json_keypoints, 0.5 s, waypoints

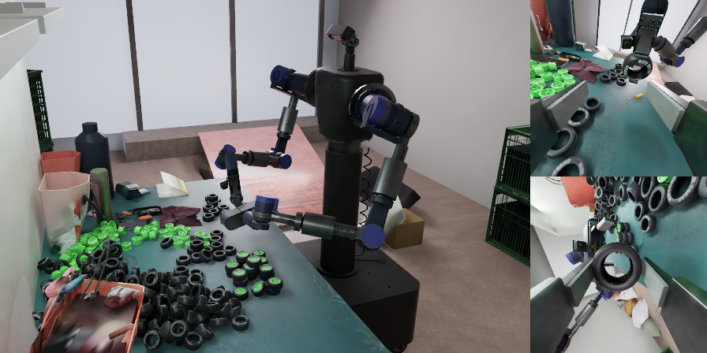R 448 71 164, 18 92 -35, -18 -32 -93, 52. L 480 146 155, -1 -98 -22, -97 -4 24, 68. Camera 938 1739 885, -32 -88 -34, -94 34 0
{"right": {"points": [426.9, -39.0, 206.0, 454.9, 82.7, 197.3, 441.7, 59.8, 130.6]}, "left": {"points": [481.2, 263.6, 181.4, 437.3, 144.5, 166.1, 522.8, 148.4, 144.8]}}

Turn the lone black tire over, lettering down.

{"right": {"points": [416.5, 23.0, 214.2, 432.6, 107.2, 124.8, 439.3, 53.5, 96.4]}, "left": {"points": [563.3, 238.7, 227.4, 527.8, 158.4, 138.7, 595.6, 165.0, 132.0]}}
